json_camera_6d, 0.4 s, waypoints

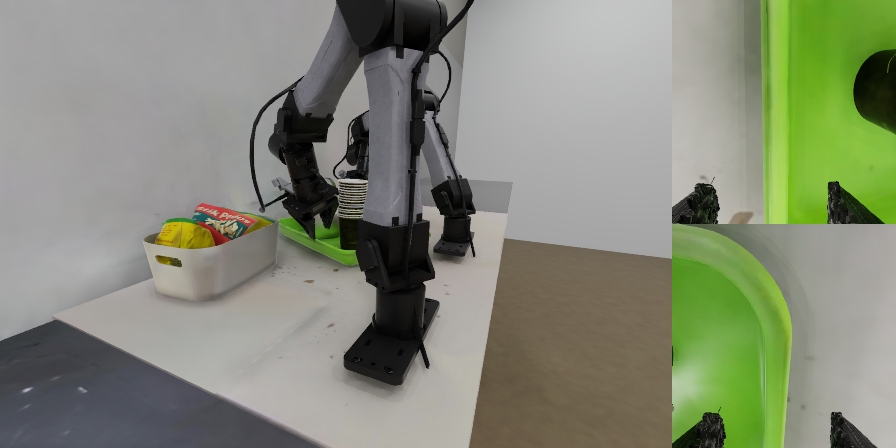R 76 -73 1089, -18 97 -16, 74 24 63, 41. L -37 11 731, 17 78 60, 75 -50 43, 41. Camera 265, 1 -97 -24
{"right": {"position": [0.076, -0.073, 1.089], "rotation": [-0.651, 0.003, 0.759, 0.738, 0.236, 0.632], "gripper": 0.041}, "left": {"position": [-0.037, 0.011, 0.731], "rotation": [-0.638, -0.381, 0.670, 0.752, -0.496, 0.435], "gripper": 0.041}}

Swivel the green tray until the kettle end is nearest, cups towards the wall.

{"right": {"position": [0.071, -0.054, 1.092], "rotation": [-0.634, -0.011, 0.773, 0.748, 0.245, 0.617], "gripper": 0.040}, "left": {"position": [-0.040, 0.022, 0.748], "rotation": [-0.640, -0.418, 0.645, 0.755, -0.500, 0.425], "gripper": 0.040}}
